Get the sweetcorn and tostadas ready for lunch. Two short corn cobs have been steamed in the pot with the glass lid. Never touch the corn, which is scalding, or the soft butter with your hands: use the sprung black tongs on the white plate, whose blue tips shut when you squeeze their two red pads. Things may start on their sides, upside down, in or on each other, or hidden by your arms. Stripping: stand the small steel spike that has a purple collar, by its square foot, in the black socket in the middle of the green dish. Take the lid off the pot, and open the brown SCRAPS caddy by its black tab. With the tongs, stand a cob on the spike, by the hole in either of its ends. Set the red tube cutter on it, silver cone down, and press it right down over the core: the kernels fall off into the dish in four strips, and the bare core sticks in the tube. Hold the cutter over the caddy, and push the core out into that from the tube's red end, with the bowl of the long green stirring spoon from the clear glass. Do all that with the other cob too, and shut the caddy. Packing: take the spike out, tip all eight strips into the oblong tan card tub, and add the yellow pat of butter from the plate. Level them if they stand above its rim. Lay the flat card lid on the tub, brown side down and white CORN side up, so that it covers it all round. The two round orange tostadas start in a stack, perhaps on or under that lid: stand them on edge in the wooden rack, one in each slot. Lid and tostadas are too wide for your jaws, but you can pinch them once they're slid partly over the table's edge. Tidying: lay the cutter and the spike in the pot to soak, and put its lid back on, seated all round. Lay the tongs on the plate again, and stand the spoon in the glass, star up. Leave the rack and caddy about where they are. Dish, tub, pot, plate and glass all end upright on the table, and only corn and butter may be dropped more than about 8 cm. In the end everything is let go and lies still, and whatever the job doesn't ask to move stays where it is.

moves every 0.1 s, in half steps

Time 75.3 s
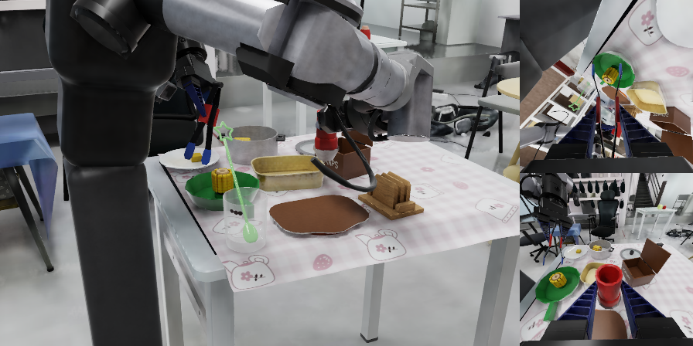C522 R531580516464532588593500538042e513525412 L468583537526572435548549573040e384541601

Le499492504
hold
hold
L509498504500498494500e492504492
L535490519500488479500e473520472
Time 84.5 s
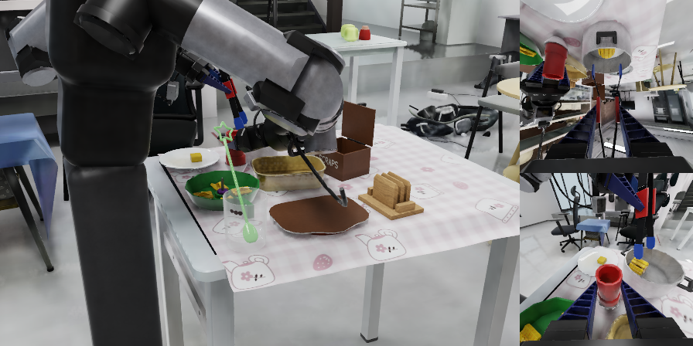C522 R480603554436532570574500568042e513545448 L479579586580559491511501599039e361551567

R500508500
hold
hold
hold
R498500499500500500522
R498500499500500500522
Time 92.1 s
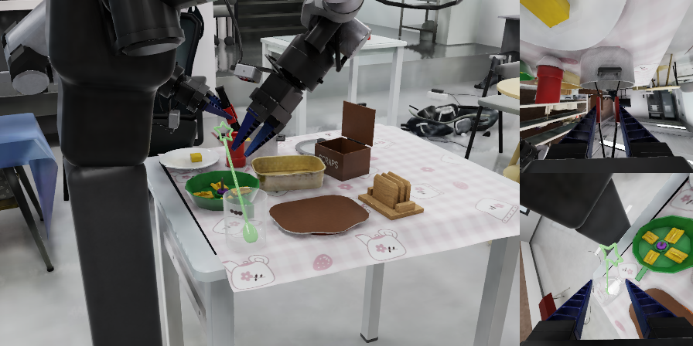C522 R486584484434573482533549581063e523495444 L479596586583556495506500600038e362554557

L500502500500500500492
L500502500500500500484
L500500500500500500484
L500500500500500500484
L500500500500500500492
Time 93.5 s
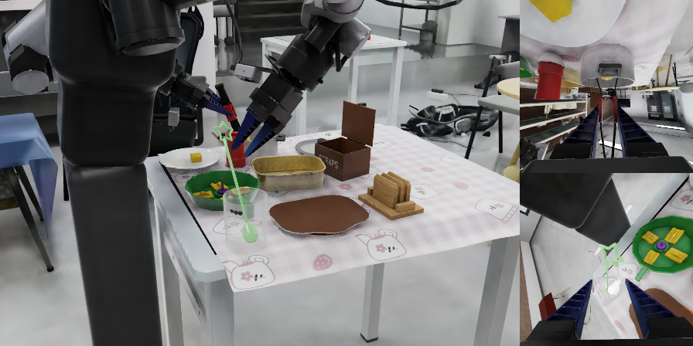C522 R486584484434573482533549581063e523495444 L479592586583556495505501600032e362553559

L506412507
L508396512
L526396532
L537406550
L526444534471478500490
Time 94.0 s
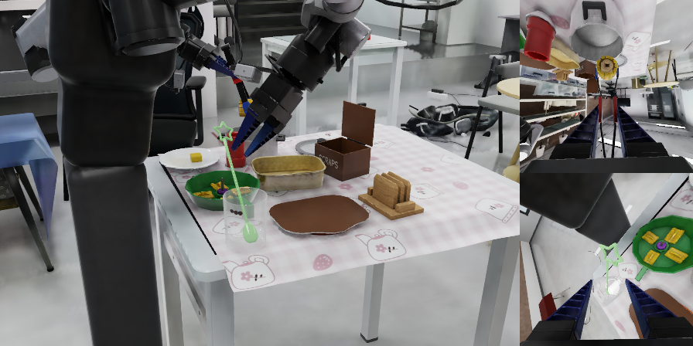C522 R486584484434573482533549581063e523495444 L483570593582556495502506600032e364550573

L508482512437456503490
L500498500426450504490
L502496501428450504490
L504496499428450504490
L502494499428450504490
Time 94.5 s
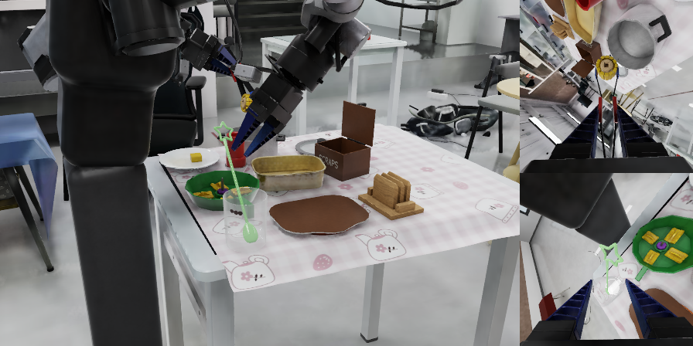C522 R486584484434573482533549581063e523495444 L484569593582557495458566563032e369556572

L502494499428450502490
L502496501428450504490
L502496499428450504490
L504494499428450504490
L502494499428450504490e510502512
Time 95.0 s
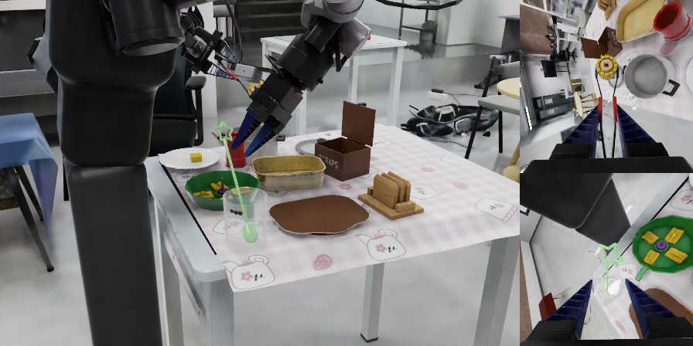C522 R486584484434573482533549581063e523495444 L484569593582557495444580481032e374561571

L502494501428450502490e502494516
L500498500461472503490
L501500502494494502490
hold
hold
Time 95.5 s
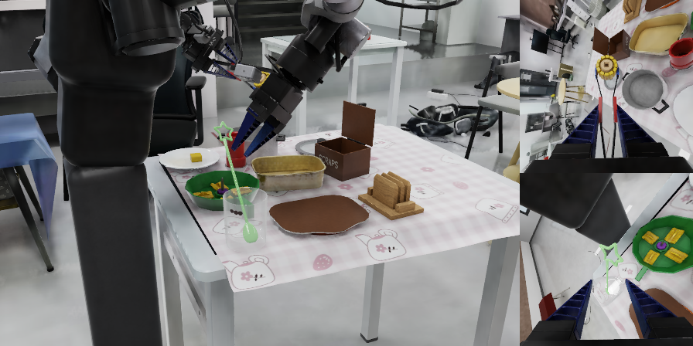C522 R486584484434573482533549581063e523495444 L484569594582557496448571453032e375561573

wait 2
L506500490498504499490e503500503
L517504466490508501490e510500514
L530512436483514505490e523500531
L534520405478522510490e533500543
L528528384473528516490e541496551
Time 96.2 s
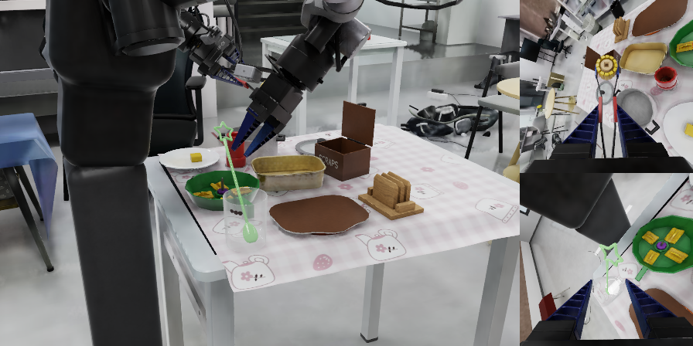C522 R486584484434573482533549581063e523495444 L490571577578559477439562451032e380560579

L515534369473530522490e547492557
L498542368475530530490e552486560
L477548374479530537490e557482561
L458554389485526542490e556476557
L444558410492522544490e550472550
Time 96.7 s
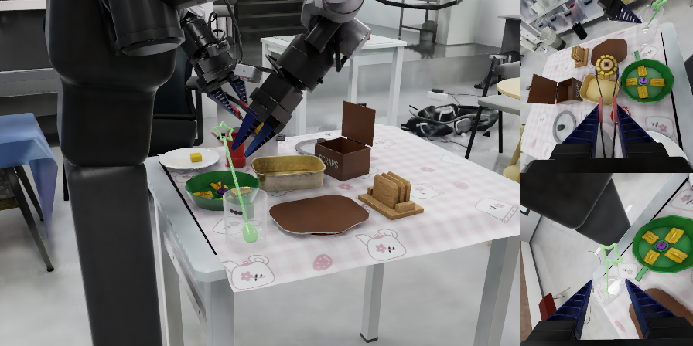C522 R486584484434573482533549581063e523495444 L485583546548571449413529459032e393556594

L434558433495518543490e543470544
L431552455501512539490e536470538
L437546474503508534490e531474529
L451534487505506526490e522480521
L470520496505502517490e516488512
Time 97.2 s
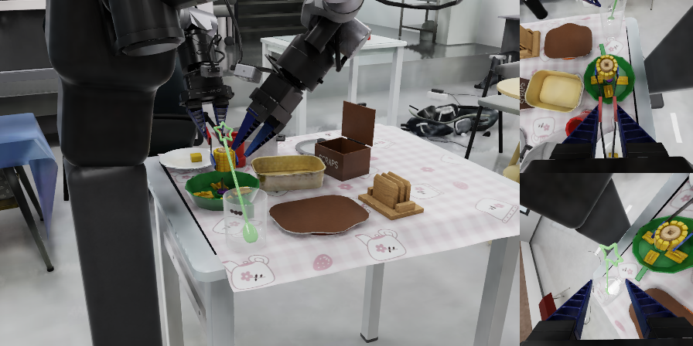C522 R486584484434573482533549581063e523495444 L470595537520582447406502467032e401549602

L489508499502500508490e508496506
hold
hold
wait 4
L499512502
L499526504
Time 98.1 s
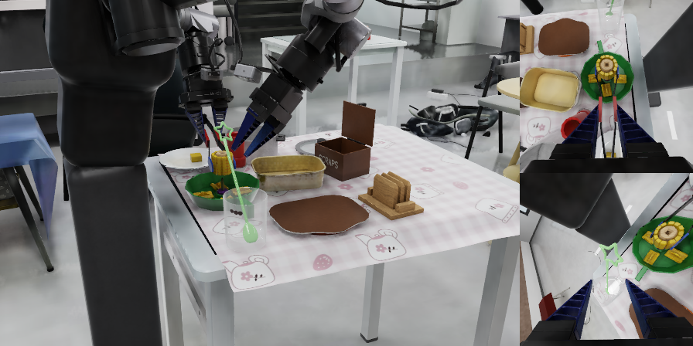C522 R486584484434573482533549581063e523495444 L469597537519583447406500467032e401549603

L497528503e494478514
L498524499e500468521
L496520501
L498516501
L500514500
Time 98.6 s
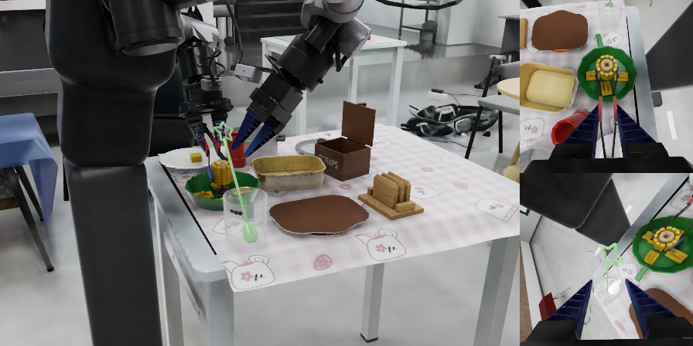C522 R486584484434573482533549581063e523495444 L469602537518583447406500467032e401545605

L499508498e503484512
L499508498e504480513
L499510502
L498510501
L500510500
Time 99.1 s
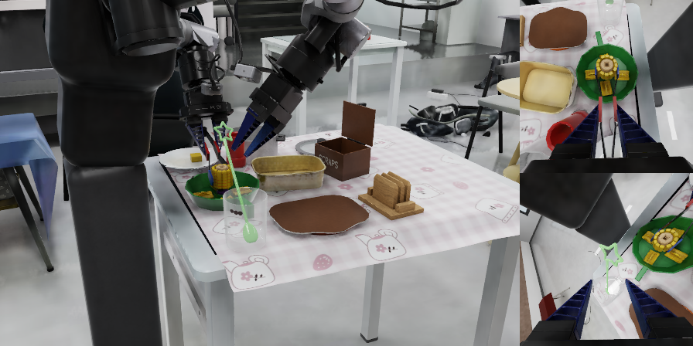C522 R486584484434573482533549581063e523495444 L469604537518583447406500467032e401544606

L500508500
hold
hold
hold
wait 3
L500500500499500498514
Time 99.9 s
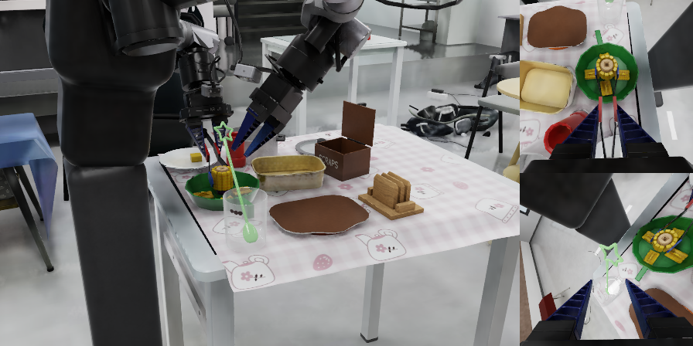C522 R486584484434573482533549581063e523495444 L469605537518583447406500467033e401544606

L500500500499500498507
hold
hold
hold
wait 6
L500474500
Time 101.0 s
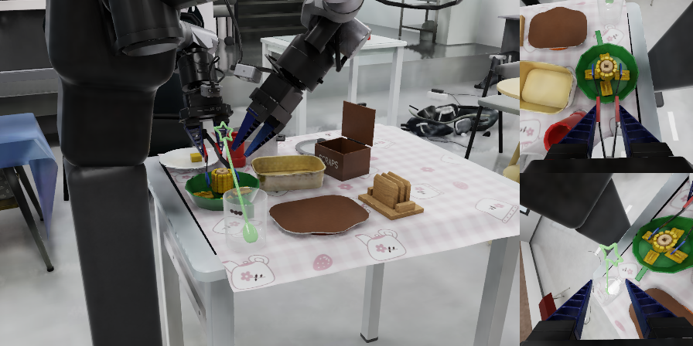C522 R486584484434573482533549581063e523495444 L469604537519583447406500467040e401543606

L500448500
L502418499
L502400499e533436534
L504438501507528481500e522444527
L505484503513554465500
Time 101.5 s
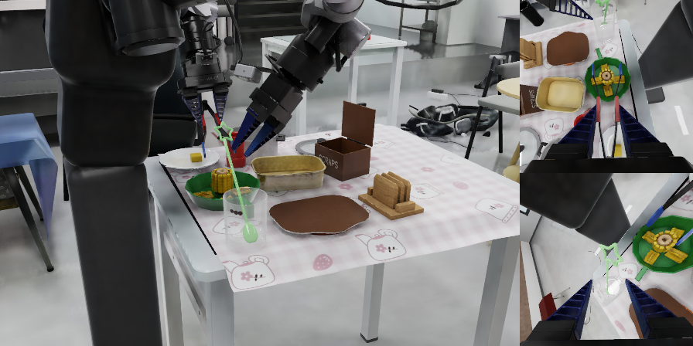C522 R486584484434573482533549581063e523495444 L469587537519583447402510481039e404533612

L498500499513558465500
L499500498513556463500
L499502498507530479500
L498502499501506498500
hold
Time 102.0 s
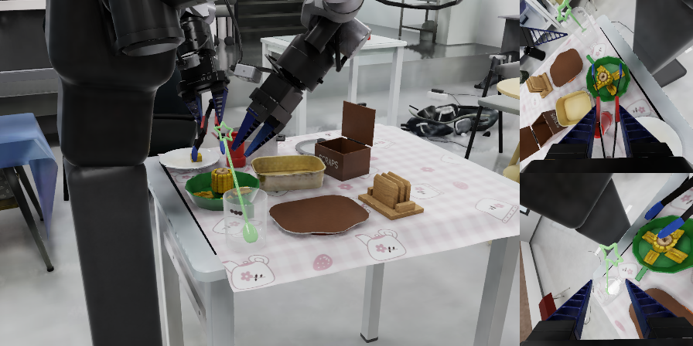C522 R486584484434573482533549581063e523495444 L469588537519583447405529512039e403531612

hold
L494502500499500502500e498500501
L484510500494502510500e492496500
L468522505490502517500e485492500
L457530508486500523500e477490500
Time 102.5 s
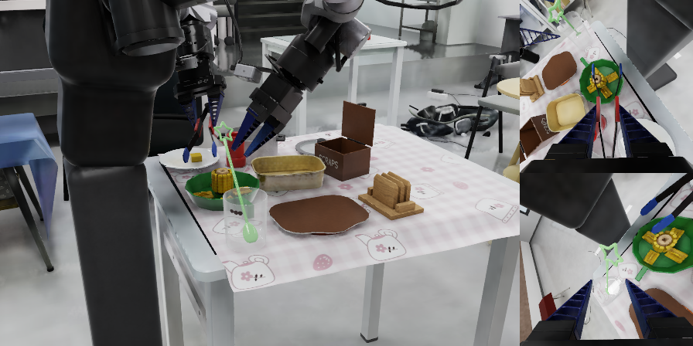C522 R486584484434573482533549581063e523495444 L464590537511581442403522513039e402530612

L444532509481500528500e473486499
L441532512477496529500e471482500
L442530516475492528500e466478499
L446526521472486527500e466476499
L454524528472480525500e468474498
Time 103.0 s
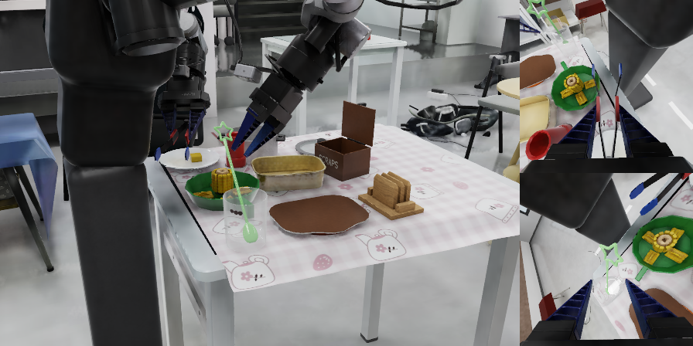C522 R486584484434573482533549581063e523495444 L449596540497565424400501506039e394525612

L463524537473474522500e470472498
L472526549478468517500e472470497
L478532562485464513500e474468497
L479536572490462509500e478470496
L481538580498464507500e481472497
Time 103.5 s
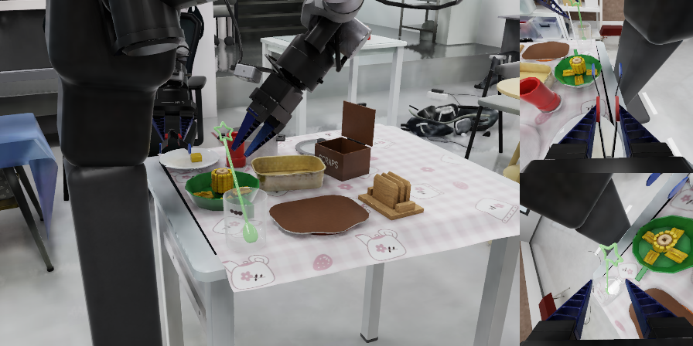C522 R486584484434573482533549581063e523495444 L444602554515551415403491477039e388517611

L480540583504466507500e485474498
L479536581507470504500e489476499
L476530571509476504500e491480498
L480524555507482502500e496486499
L489514534504490501500e498494501
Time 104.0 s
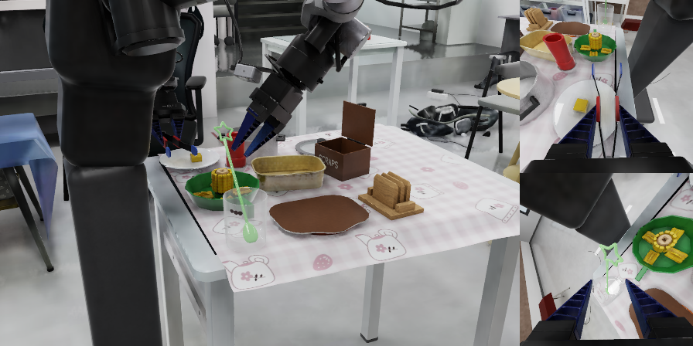C522 R486584484434573482533549581063e523495444 L440609571532556423410491457039e385512611

L494508516e500498500
L499502504
hold
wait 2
L501512502
L501520502
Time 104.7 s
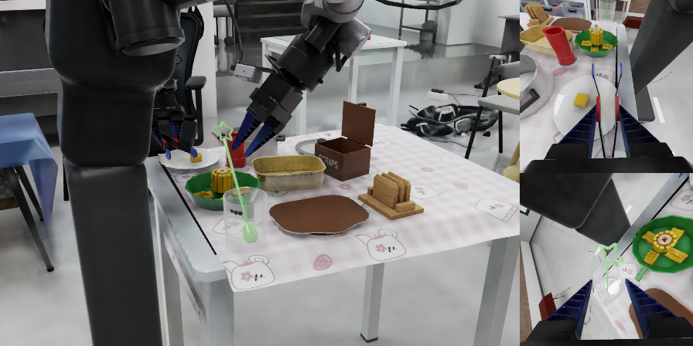C522 R486584484434573482533549581063e523495444 L439612572532556424411491456039e385513611

L500520500
L500516500
L500514500
L501512502
L500510500
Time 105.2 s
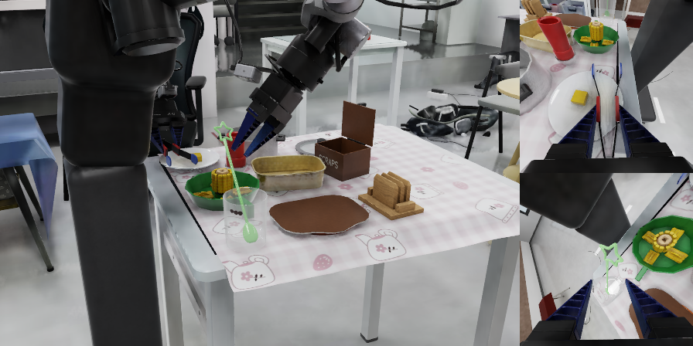C522 R486584484434573482533549581063e523495444 L439615572532556424411491456039e385518610

L500510500
L500510500
L500508500
L500504500
hold
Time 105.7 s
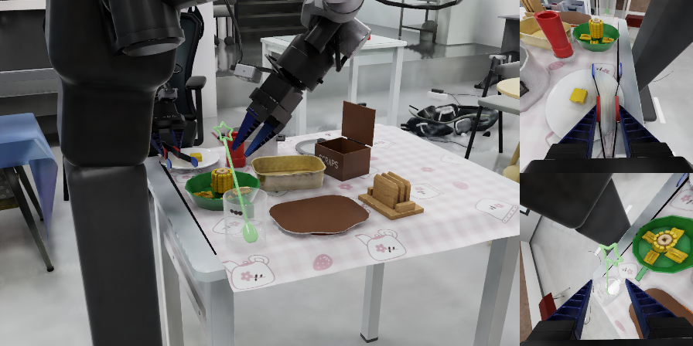C522 R486584484434573482533549581063e523495444 L439617572532556424411491456039e385520610

hold
hold
L500500500500500500527
L500500500500500500527
L500500500500500500515
hold
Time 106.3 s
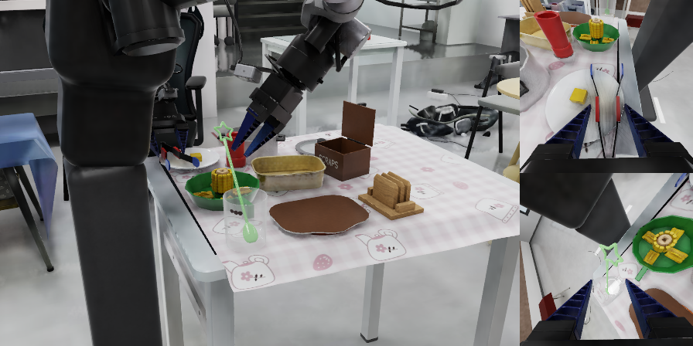C522 R486584484434573482533549581063e523495444 L439617572532556424411491456065e385519610

hold
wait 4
L500482500
L500464500
L502442499
L499430498
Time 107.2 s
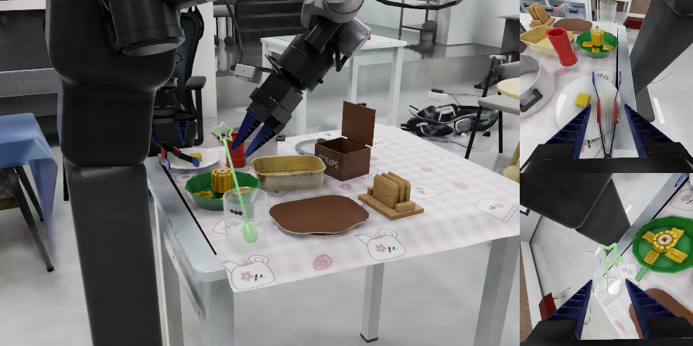C522 R486584484434573482533549581063e523495444 L440608573533556424411491455065e385511611

L499458496
L497490497
hold
hold
L530498489496494495500e500512500
L603488459488480479500e498540501
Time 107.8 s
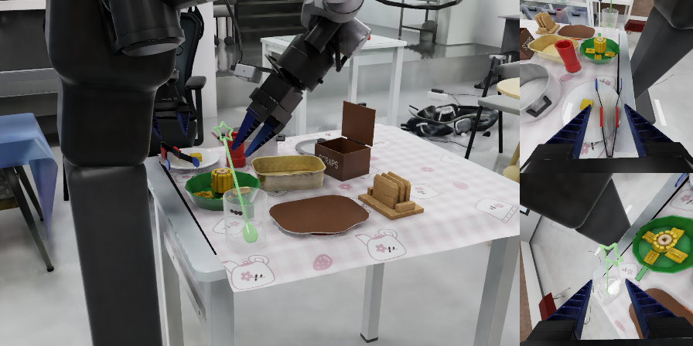C522 R486584484434573482533549581063e523495444 L445604570538553424413494452065e387509611

L674466424478466465500e504572499
L695446404471464463500e518588499
L668438403472474473500e531582498
L603454430479486485500e529554498
L541478468490496494500e515522500
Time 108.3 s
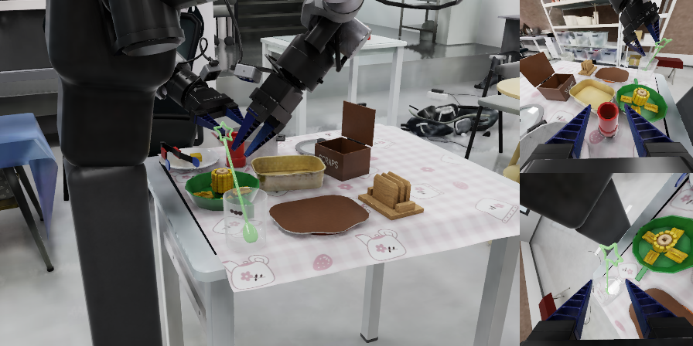C522 R486584484434573482533549581063e523495444 L483593551565526429426500433065e391525611

L506498492
hold
hold
hold
L501516502
L499530504
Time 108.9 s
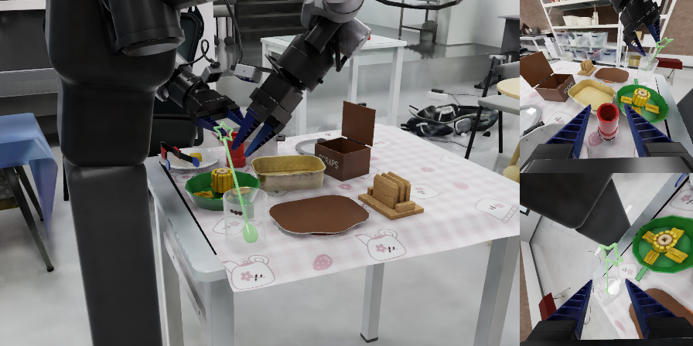C522 R486584484434573482533549581063e523495444 L483595551565526428426500433065e392527611

L499522502
L501518502
L500520500
L498520501
L498516501
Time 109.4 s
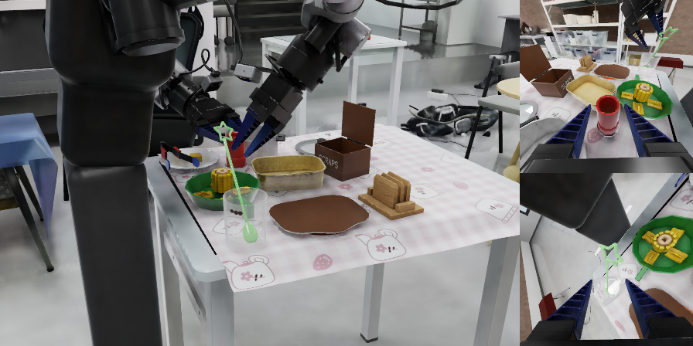C522 R486584484434573482533549581063e523495444 L483600552565526429426499433065e392531609

L500512500
L500510500
L499510498
L499512498
L500510500
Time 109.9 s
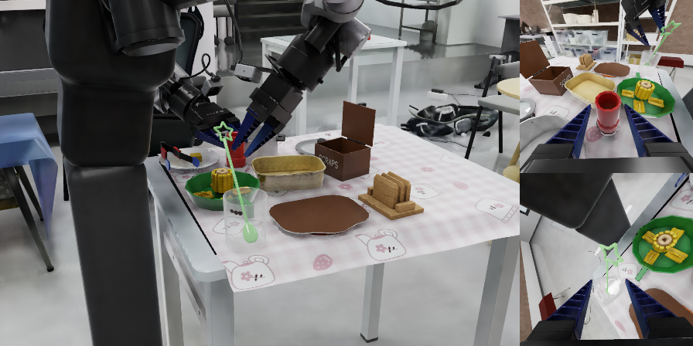C522 R486584484434573482533549581063e523495444 L483603551565526429426499433065e393533609

L500508500
hold
hold
hold
hold
L498500501499500498460
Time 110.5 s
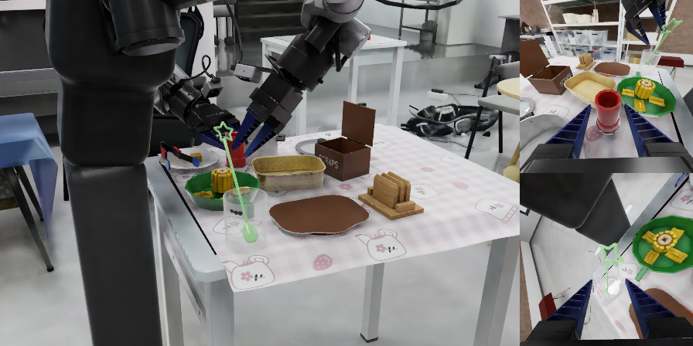C522 R486584484434573482533549581063e523495444 L483603551565526428426500433059e393534608

L500500500500500500460
L500500500500500500460
L500500500500500500460
L500500500500500500460
L500500500500500500460
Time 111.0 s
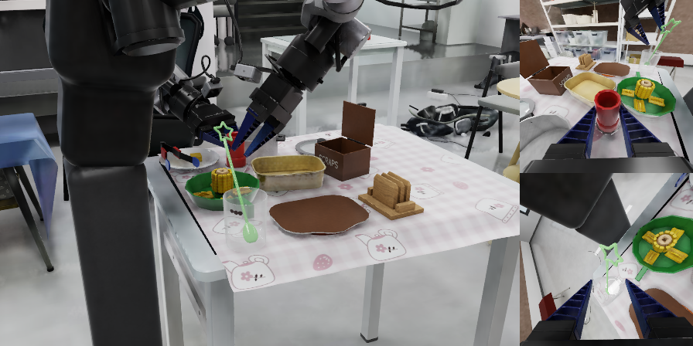C522 R486584484434573482533549581063e523495444 L483603551565526428426500433042e393533609

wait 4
L500480500
L500462500
L500438500
L499428498
L501454496
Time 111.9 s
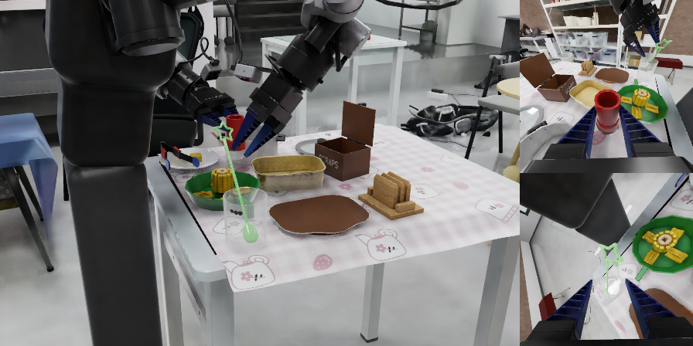C522 R486584484434573482533549581063e523495444 L483592552565526428426500433042e391525611

L501484496
hold
hold
L514498504501500498490e504508499
L552496515505500488490e518532497
L605490527510500476490e542560494
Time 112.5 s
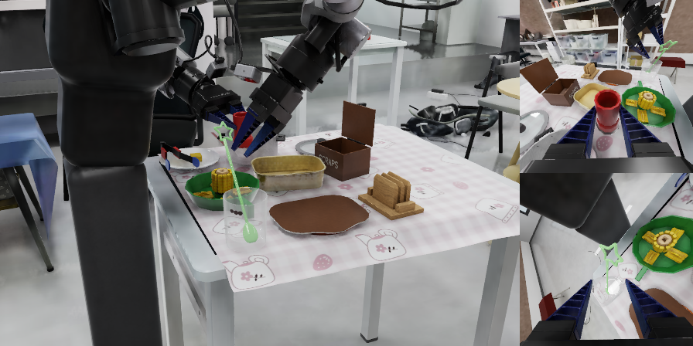C522 R486584484434573482533549581063e523495444 L490591553566524429426506433042e395529610

L646478532512500470490e570576489
L670466527514498467490e591580483
L673456516511498472490e606570477
L659452503508498477490e609552474
L627454495505498482490e594534473
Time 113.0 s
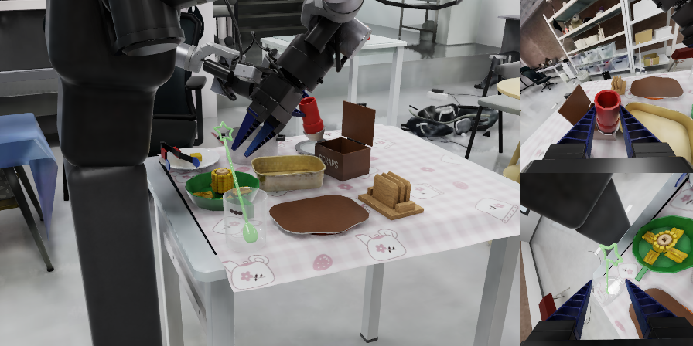C522 R486584484434573482533549581063e523495444 L530583556571515431430529435042e416546606

L577470493504500491490e559518481
L531486500e525506493
L507496502
hold
hold
hold
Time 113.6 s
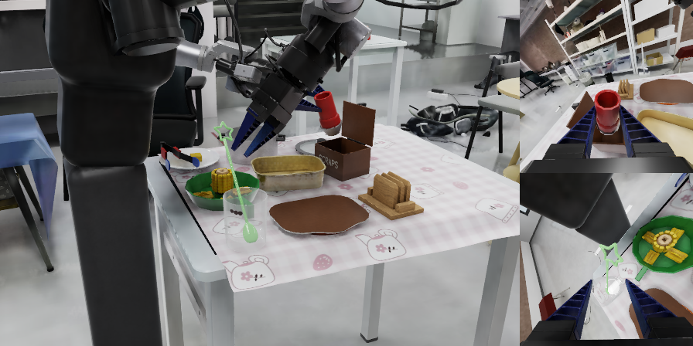C522 R486584484434573482533549581063e523495444 L537580556571514431431532435042e423548604

R495508495498500499476
R487514491496500499476
R488512493498498501487
R490510494
R490512494
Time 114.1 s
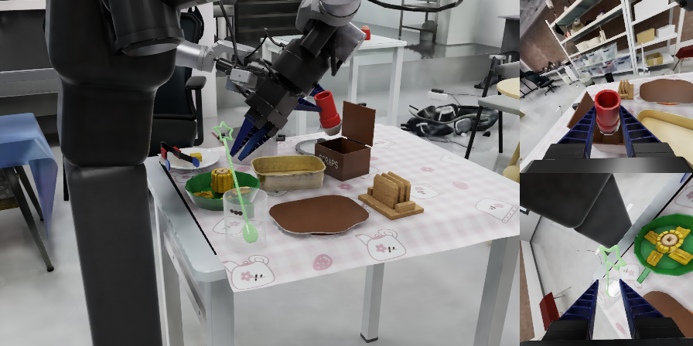C522 R484587484434573481532550581040e523496445 L537580556571514431431532435042e423548604

R488514493e504520491
R488512495e504522491
R487508497
R491510496
R495508497
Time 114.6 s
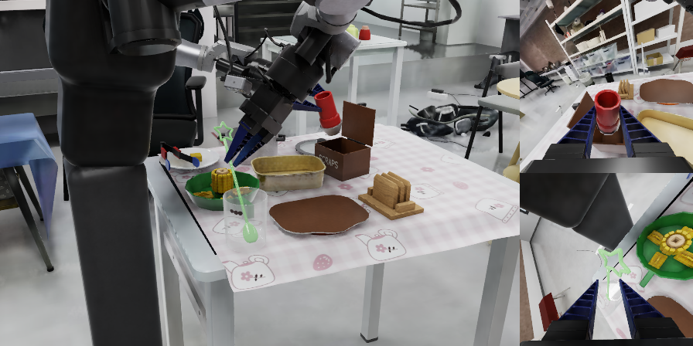C522 R481589483434573481532550581040e523499444 L537580556571514431431532435042e423548604

R497504497
hold
hold
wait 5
R500500500498500501460
R500500500498500501460
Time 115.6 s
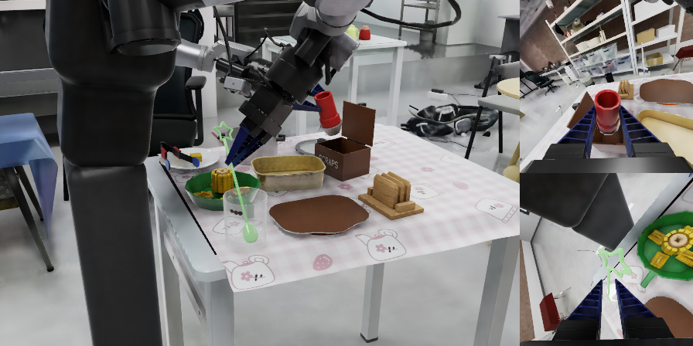C522 R481590482434573481532550580015e524500444 L537580556571514431431532435042e423548604

R500500500500500500475
R500498500500502500495
hold
hold
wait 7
R500476506
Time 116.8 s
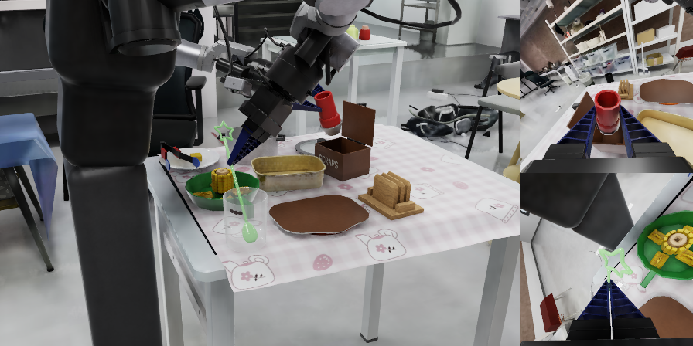C522 R481589482434572481533551580004e523499443 L537580556571514431431532435042e423548604

R499452513
R505426526
R507410531
R513406538
R515408539
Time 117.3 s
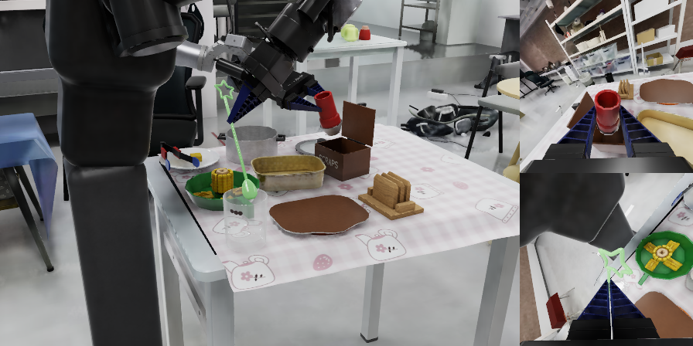C522 R482568489433572481533551579004e522490445 L537580556571514431431532435042e423548604

R511448526
R505486511e494480510
Re496488507
hold
hold
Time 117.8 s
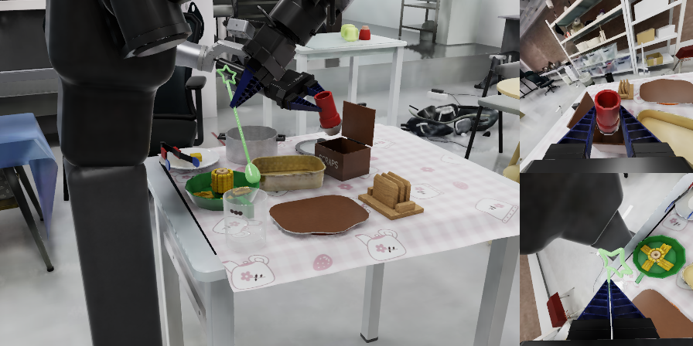C522 R483564491434573481533551580004e521486446 L537580556571514431431532435042e423548604

hold
R501500512504502499496e500500500
R506502538514508498496e500500494
R515500575529516494496e501500487
R527492605542524492496e500500479
R540478626547528491496e499500475
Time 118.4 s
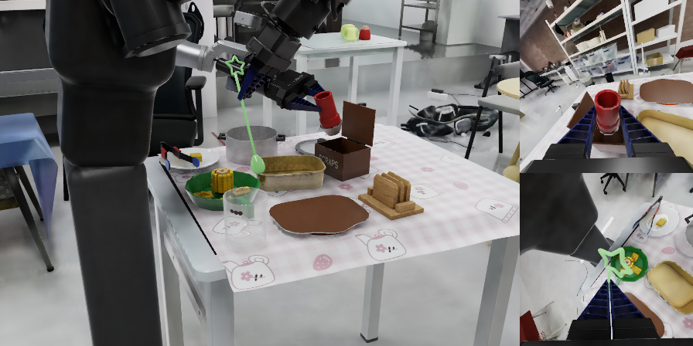C522 R487563509437577508546529584004e520485443 L537580556571514431431532435042e423548604

R554460639553534489496e499500473
R569440643557536488496e498498469
R581422633557536488496e498500469
R589410618554536487496e496500470
R588404598551534488496e496498472
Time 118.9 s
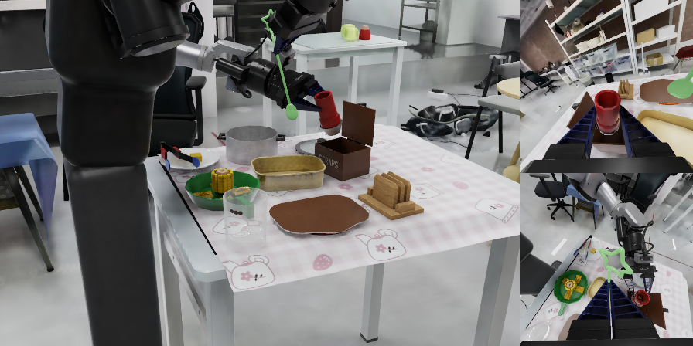C522 R507545544458565564572482567004e520485437 L537580556571514431431532435042e423548604

R579410573542528488496e495500476
R563428547531522491496e497500482
R538454525517512495496e499500490
R515482508506504500496e499502496
R504496501
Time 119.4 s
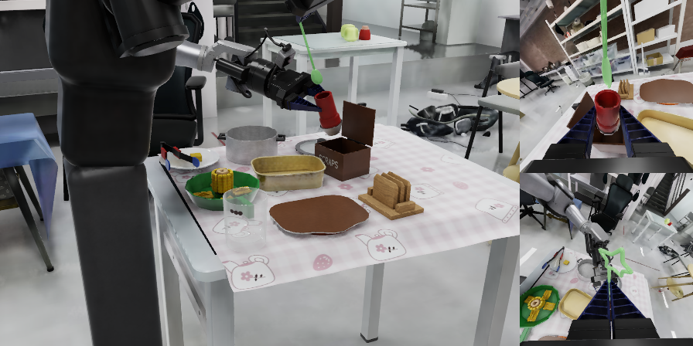C522 R518532553470553580579466552004e519485433 L537580556571514431431532435042e423548604

hold
hold
hold
R502508499501500498496
R501514498
R503524495501500498496
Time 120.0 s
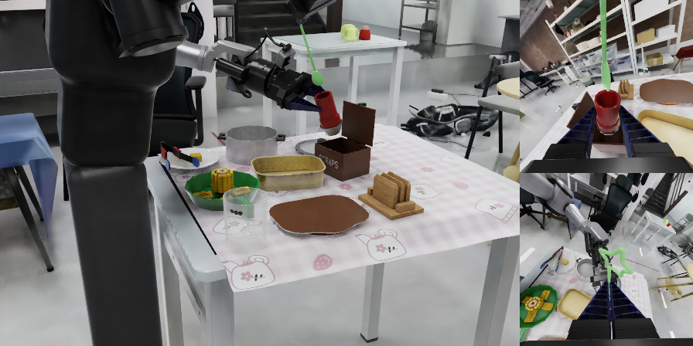C522 R518533553471552580578465551004e519486433 L537580556571514431431532435042e423548604

R505528496501500496496
R506532500
R507530502
R511534503
R514534504
